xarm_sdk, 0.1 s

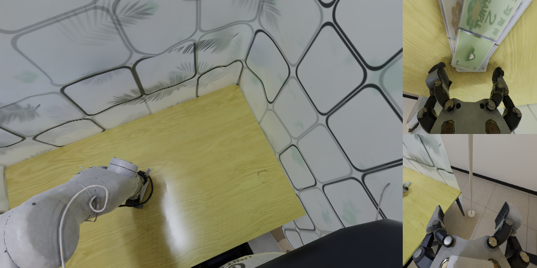R 454 -558 305, 84 46 -28, 47 -88 -1, 120. L 396 182 13, 0 -1 -100, 78 -63 0, 100. Camera 217 21 912, 31 -13 -94, -38 -92 0
right.set_servo_cartesian([453.7, -557.9, 304.7, -177.9, -73.7, 26.3])
right.set_gripper_position(850)
left.set_servo_cartesian([396.0, 182.4, 12.7, 179.8, 0.4, 51.2])
left.set_gripper_position(705)

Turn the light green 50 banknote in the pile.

left.set_servo_cartesian([397.1, 182.0, 13.6, 179.8, 0.1, 51.0])
left.set_gripper_position(682)
